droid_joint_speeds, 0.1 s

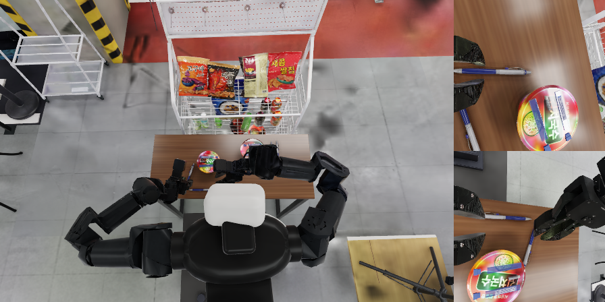R joints -56 -36 71 -128 -48 71 16, 307 57 128, 1 55 -83, 100 -2 -1, 21. L joints -10 65 -36 -131 97 44 50, 331 210 61, 41 -14 -90, -34 -94 -1, 20. Camera -11 23 1354, 35 -1 -94, -6 -100 -1

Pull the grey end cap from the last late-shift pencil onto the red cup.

[0.00, 0.00, 0.00, 0.00, 0.00, 0.00, 0.00, 0.76, 0.01, 0.00, -0.01, -0.01, 0.00, -0.01, 0.00, 0.77]
